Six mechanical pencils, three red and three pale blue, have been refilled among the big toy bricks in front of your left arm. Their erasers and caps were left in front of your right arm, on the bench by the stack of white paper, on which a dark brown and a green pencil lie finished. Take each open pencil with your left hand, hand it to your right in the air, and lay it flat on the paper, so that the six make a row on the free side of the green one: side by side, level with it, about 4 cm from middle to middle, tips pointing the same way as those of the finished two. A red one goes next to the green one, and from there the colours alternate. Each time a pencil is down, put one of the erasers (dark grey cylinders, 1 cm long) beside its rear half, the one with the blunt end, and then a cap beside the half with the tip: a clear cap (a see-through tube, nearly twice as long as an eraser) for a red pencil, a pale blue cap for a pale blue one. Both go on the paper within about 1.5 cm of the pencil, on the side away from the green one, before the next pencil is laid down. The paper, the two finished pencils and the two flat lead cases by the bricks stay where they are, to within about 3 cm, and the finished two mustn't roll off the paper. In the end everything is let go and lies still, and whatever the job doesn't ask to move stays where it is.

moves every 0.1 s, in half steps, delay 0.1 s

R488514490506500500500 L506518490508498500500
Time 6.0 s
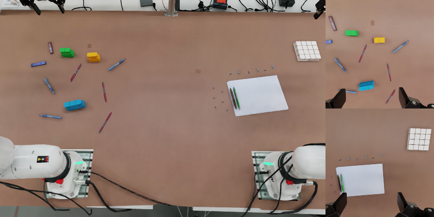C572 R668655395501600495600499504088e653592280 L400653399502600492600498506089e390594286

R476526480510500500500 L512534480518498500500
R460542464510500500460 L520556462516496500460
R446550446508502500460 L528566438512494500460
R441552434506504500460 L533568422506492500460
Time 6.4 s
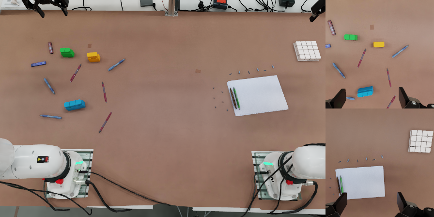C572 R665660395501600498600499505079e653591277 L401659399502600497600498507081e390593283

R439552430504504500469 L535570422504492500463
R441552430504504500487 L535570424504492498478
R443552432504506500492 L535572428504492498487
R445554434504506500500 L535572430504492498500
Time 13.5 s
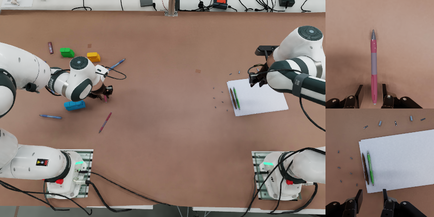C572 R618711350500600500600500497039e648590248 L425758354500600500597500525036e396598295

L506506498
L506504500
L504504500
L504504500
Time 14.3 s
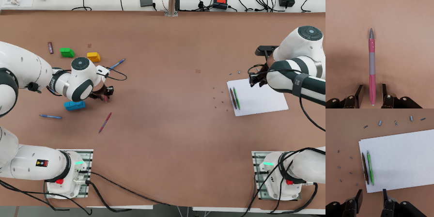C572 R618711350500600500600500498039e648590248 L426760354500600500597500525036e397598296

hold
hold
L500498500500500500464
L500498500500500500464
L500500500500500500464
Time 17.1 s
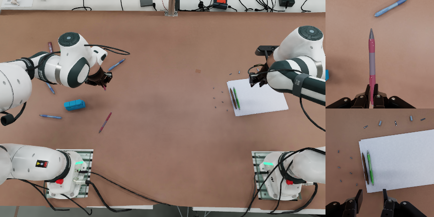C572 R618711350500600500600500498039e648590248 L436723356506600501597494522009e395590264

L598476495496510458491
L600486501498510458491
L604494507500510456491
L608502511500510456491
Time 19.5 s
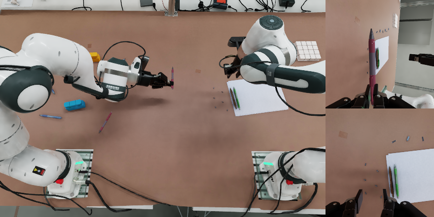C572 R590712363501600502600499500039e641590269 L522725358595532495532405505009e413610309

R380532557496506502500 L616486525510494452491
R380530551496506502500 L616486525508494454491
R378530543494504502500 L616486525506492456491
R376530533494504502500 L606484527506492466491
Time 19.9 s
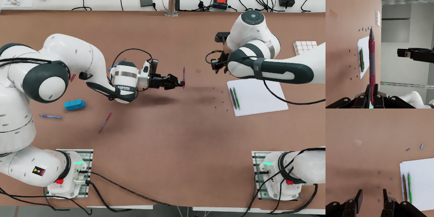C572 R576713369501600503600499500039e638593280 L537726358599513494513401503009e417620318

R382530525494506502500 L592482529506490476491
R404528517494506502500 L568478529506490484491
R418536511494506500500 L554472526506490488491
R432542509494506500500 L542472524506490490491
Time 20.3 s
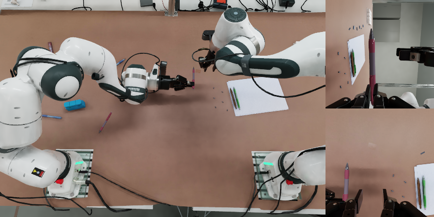C572 R564714372500600502600500500039e634596288 L548727359600504494504400503009e422629322

R440544508494506500500 L536474522504490492491
R448548506494504500500 L532480520504490494491
R456550506496504502500 L530482520504490494491
R462546506496504502500 L528482520504490494491
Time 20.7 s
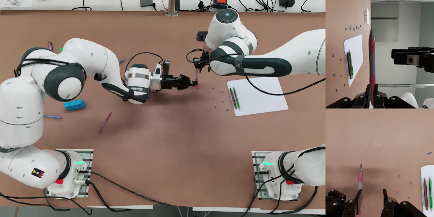C572 R559717373500600501600500500039e632598292 L552726359600503494503400502009e424631322

R466544506496506502500 L522482520502490494491
R466542508498506502500 L518482520502490494491
R464538508498506502500 L516482520502490494491
R464538508 L516482522502490494491
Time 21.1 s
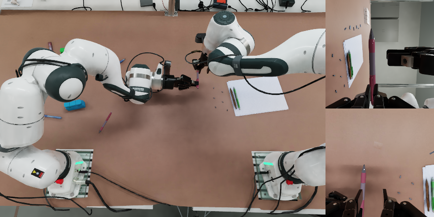C572 R559720372501600500600499500039e631600294 L553726359600503493503400501009e425631322

R466534506 L516480522502490494491
R468534508 L512484516504492494491
R468532508 L508490510504494496491
R468530508 L502496506
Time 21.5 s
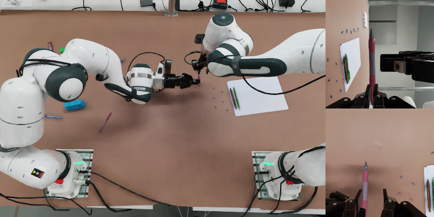C572 R558721372501600500600499500039e631600295 L555724361600501497501400501009e425631322

R468530508 L498500504
R468530508 L496500504
R470530508 L496500502
R474530506 L496498502
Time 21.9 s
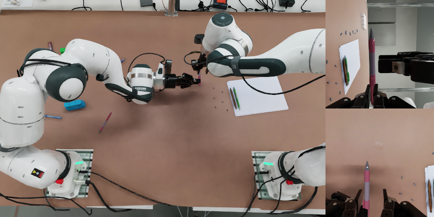C572 R557722373501600500600499499039e631601296 L555724362600501498501400500009e425632322

R482526504
R492516504
R500506504
R504498502
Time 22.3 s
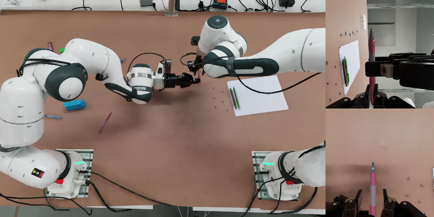C572 R554726373500600499600500498039e629603299 L555724362600500498500400500009e424632323

R504492500
R504492498
R504494496
R506494496
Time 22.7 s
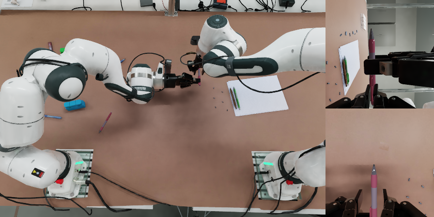C572 R553726374500600499600500498039e629603300 L555724362600500498500400500009e424632323

R506494496
R506494496
R506494496
R506496496
R506498494
R506500494
R506502494
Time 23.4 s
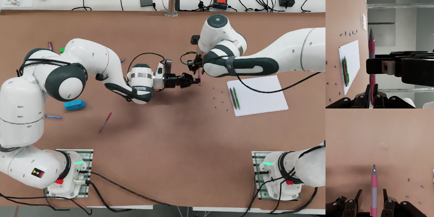C572 R553725374500600500600500498039e629603299 L555724362600500498500400500009e424632323

R506502494
R504500496
hold
hold
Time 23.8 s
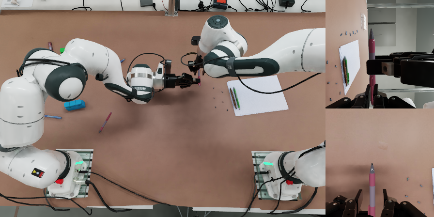C572 R554726373500600500600500498039e629603299 L555724362600500498500400500009e424632323

hold
hold
R500500500500500500460
R500500500500500500460
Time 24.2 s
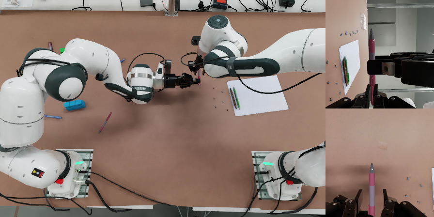C572 R554725373500600500600500498039e629603298 L555724362600500498500400500009e424632323

R500500500500500500461
R500500500500500500479
R500500500500500500491
R500500500500500500491
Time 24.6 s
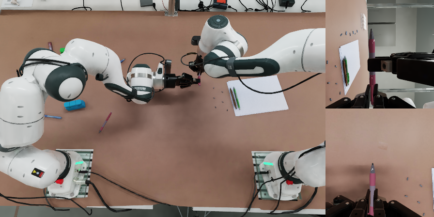C572 R554725373500600500600500498009e629603298 L555724362600500498500400500009e424632323

R500500500500500500491
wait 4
L500498500500502500527
L500498500500502500527
L500498498500502500527
L500500500500500500517
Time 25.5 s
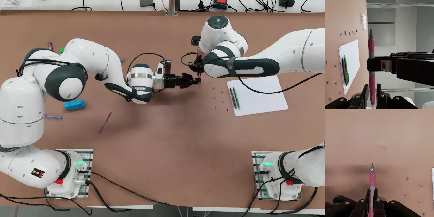C572 R554725373500600500600500498009e629603298 L555724362600500498500400500025e424632323

L500500500498500500505
hold
hold
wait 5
R512502500 L480500502
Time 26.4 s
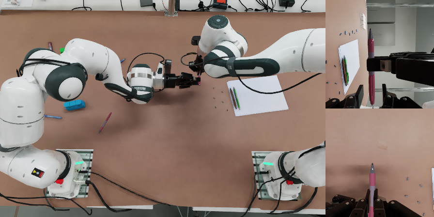C572 R554726373500600500600500498009e629603298 L555724362600500498500400500036e424632323

R524502500 L458500502
R542504496 L432500505
R554504494 L412496507
R562506492500496502490 L402494509508500514500
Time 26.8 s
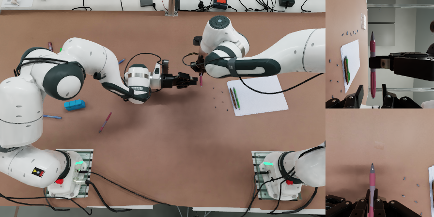C572 R558726373501600500600498497009e630602298 L550724362600499498499400502036e422630323

R564506491500492504490 L398492509514502526500
R564508487500492506490 L402486509520502536500
R560510484500492506490 L404484509522502542500
R558514480500492508490 L406484511522502544500
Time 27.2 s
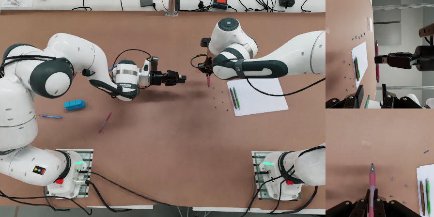C572 R568728372503600500600497498009e633600295 L535725366600510498509401496036e416623320

R556514478500494508490 L406484513522504544500
R554516476500494508490 L404488517520504544500
R554514476498494508490 L406490523520506542500
R554514476498494508490 L408490527520506542500
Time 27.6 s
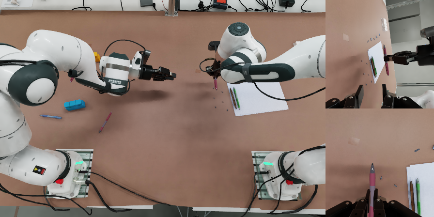C572 R577731370503600500600497501009e636597291 L521724368595531497530406486036e412612312

R554514478500494508490 L412490529520506542500
R554516480500494506490 L414488531520506542500
R554516480500494506490 L416488531520508542500
R552516480500492506490 L416486531520508540500
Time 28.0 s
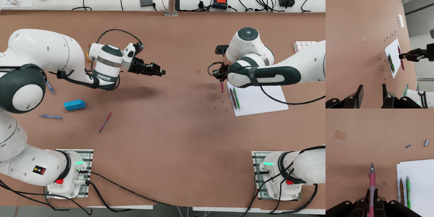C572 R586734367503600500600497503009e638596289 L507724373586551496548416476036e409606305

R552514480500492508490 L418486533520508540500
R552514480500494508490 L418486533520510540500
R554514480500494508490 L420484533520510540500
R554514482502494506490 L420484535518512540500
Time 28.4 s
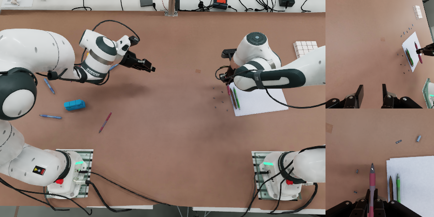C572 R595737364503600499600497506009e640595287 L493723378574568496563430466036e406602300

R554514482502494506490 L422482537518512540500
R554514482502494506490 L422482537518512540500
R554512482502494506490 L424482539518512538500
R564516481502494506490 L426480541518514538500
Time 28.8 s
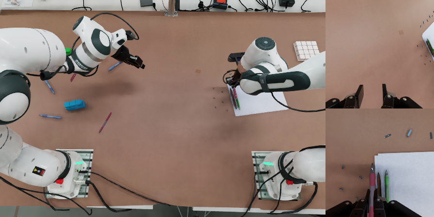C572 R604740361503600499600498508009e641594285 L479723382557582496573447457036e404600296

R574520479502492506490 L428480543516516538500
R580528477502492506490 L430478543514516538500
R582532477502492506490 L432476545512518536500
R562540482502494506490 L434476547510518536500
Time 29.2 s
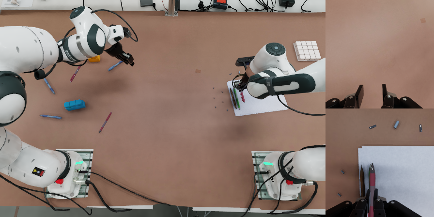C572 R615745358502600499599498512009e643593284 L464722387537593498579467448036e403598294

R544546488502494506490 L434476547510518536500
R520544496502494504490 L436478549508520536500
R506548502502494504490 L436480549508520536500
R498544508500494504490 L438488552506520534500
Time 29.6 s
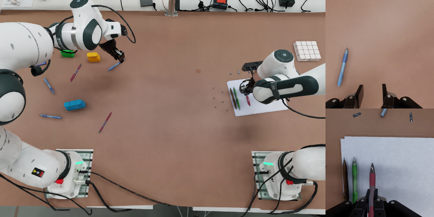C572 R623749354501600500599499513009e645593285 L450721391517598498579485440036e402598294

R496542512 L438500554506520534500
R496536514 L446520554504520524500
R498530516 L452540554504520514500
R498524518 L466562552502522506500
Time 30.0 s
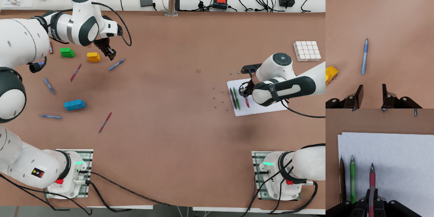C572 R623753353501600499599500514009e645595288 L437721395502600499575498434036e402599296

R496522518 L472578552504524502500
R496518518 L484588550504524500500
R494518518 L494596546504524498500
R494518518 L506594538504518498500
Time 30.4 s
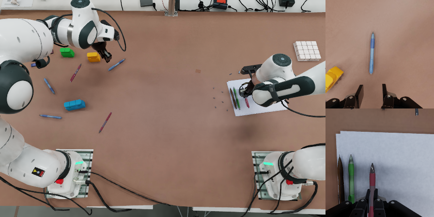C572 R623754353500600499599500515009e645595290 L430731397499600498569499428036e403602301

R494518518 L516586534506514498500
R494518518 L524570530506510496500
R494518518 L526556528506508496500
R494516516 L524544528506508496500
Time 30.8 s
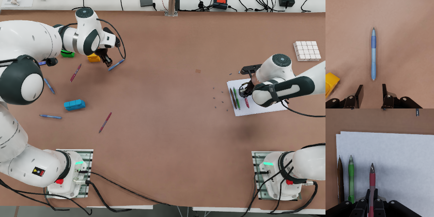C572 R623755354500600500599500515009e645596290 L428744399498600498566499425036e405606308

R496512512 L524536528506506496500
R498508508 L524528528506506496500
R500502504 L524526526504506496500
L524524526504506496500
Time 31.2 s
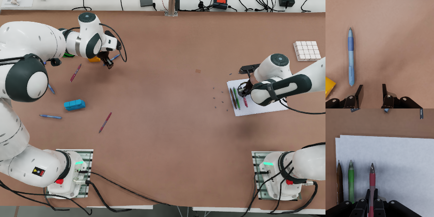C572 R622757356499600499599501515009e645597294 L428749399498600498566500425036e406609310

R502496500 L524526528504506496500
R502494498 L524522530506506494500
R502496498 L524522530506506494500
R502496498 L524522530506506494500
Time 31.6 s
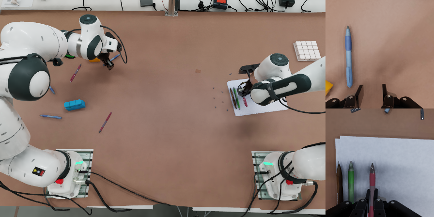C572 R622758356499600499599501516009e645597294 L428751398498600498566500425036e406610311

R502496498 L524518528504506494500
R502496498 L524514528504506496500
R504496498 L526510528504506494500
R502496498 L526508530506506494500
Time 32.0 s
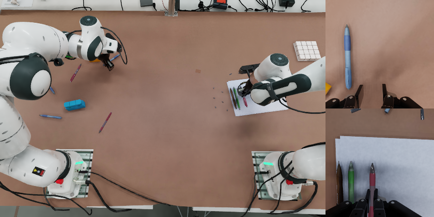C572 R622758356499600499599501516009e645597294 L428753398498600498566500425036e406610312

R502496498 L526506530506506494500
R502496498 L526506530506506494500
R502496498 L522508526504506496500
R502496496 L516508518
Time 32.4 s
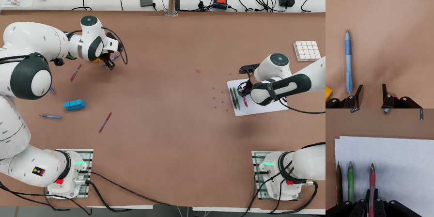C572 R622758356499600499599501516009e645597294 L430753400499600500565500424036e406611313

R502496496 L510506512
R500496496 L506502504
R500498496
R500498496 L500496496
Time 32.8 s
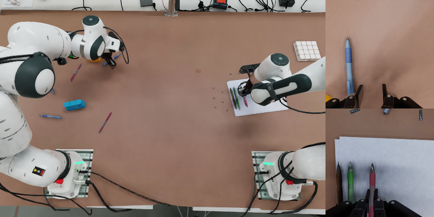C572 R622757356499600500599501515009e645597294 L431754402500600500564500423036e407613314

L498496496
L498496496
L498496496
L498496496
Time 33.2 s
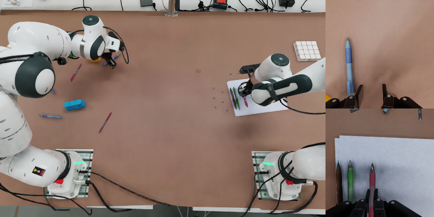C572 R623757356500600500599500516009e645597294 L431754403500600500564500423036e407613314

L500496496
L500496496
L500496496
R498502500 L500496496
R498504500 L498496496
R498506500 L500496496
R498506500 L500496496
R498506500 L498496496
R498506500 L498496496
R498506500500502500514 L498498494
R498506500500502500509 L498498494
R498506500500502500509 L498500496
R498506502
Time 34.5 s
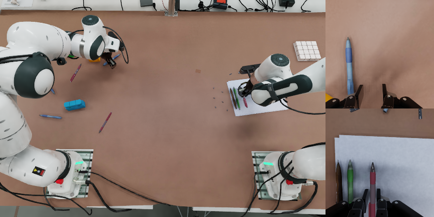C572 R623757355500600500599500515019e645597294 L431754402500600500564500423036e407612314

R498506502
R498506502
R498506502
R500506500
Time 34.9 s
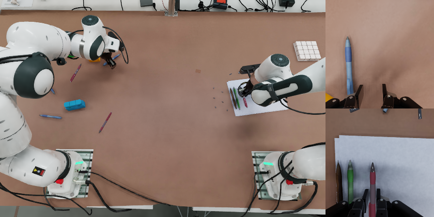C572 R622757355500600500599500515018e645597294 L431754402500600500564500423036e407612314

R500506502
R500504502
R500482502500498500500 L494500508
R500460504500494500500 L486500516
R482450510500478500519 L480500522
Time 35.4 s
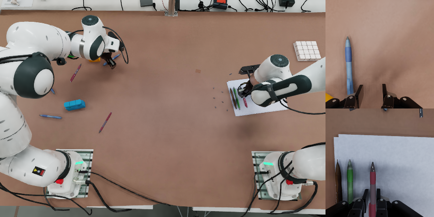C572 R622758355500600500599500515018e645597294 L431754402500600500564500423036e407612314

R466444514500462500519 L476500530
R446450516500450500518 L474500534500500500486
R436460517498446500500 L476502536498500500486
R432470517498444500500 L478506538498500500486
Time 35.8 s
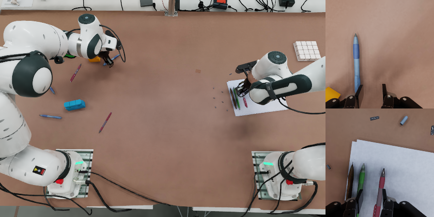C572 R617754358500600501595500531037e644596292 L427753404500600501564501423029e405612314

R430478519498442500500 L480510538
R430484523498440498500 L484520536
R428492525496440498500 L488528534
R426498527496440498500 L494538528
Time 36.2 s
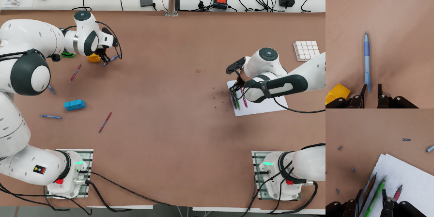C572 R607751360500600502583499556037e642597292 L423752407500600501564501423022e404612315

R424502527494440500500 L500542524
R424502529494440500500 L502540522
R424502529494440500500 L504536522
R424502529496440500500 L506532522
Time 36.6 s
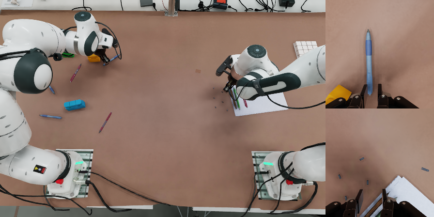C572 R596751364500600502564499577037e640599296 L422755408500600500564500423022e404614317

R428502527496442498500 L506528522
R446502522496456498500 L506524522
R458512518496460498500 L506522524
R468518514496462500500 L506520524
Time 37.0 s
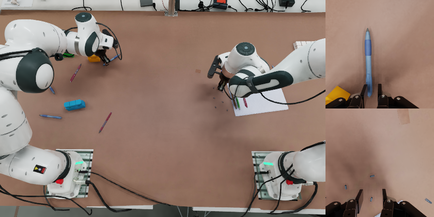C572 R587752367500600502543499590037e638602301 L422756408500600499564500423022e404615318

R476518512496468500500 L506520524
R482520508496478500500 L504520520
R486518508496484500500 L502518514
R488514508498490500500 L502512508
